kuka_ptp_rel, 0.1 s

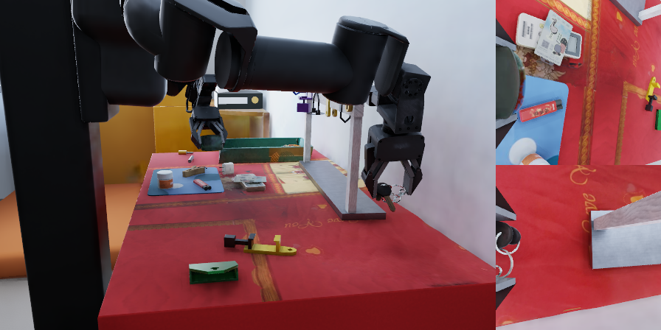R joints -17 -55 21 -91 16 17 75, 442 -389 107, 12 25 -96, 99 -14 9, 58. L joints 52 40 -1 -142 -12 20 -51, 146 118 102, 12 -71 -69, -98 -19 2, 63. Camera 73 -1070 334, 15 96 -24, 99 -15 0

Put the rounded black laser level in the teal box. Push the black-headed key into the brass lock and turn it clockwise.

R: PTP_REL {A1 0.89, A2 -0.34, A3 -0.75, A4 -0.47, A5 -0.19, A6 -0.21, A7 -0.19}
R: GRIP(17.3)
L: PTP_REL {A1 -0.30, A2 0.38, A3 0.76, A4 0.56, A5 0.43, A6 -0.60, A7 -0.30}
L: GRIP(21.6)
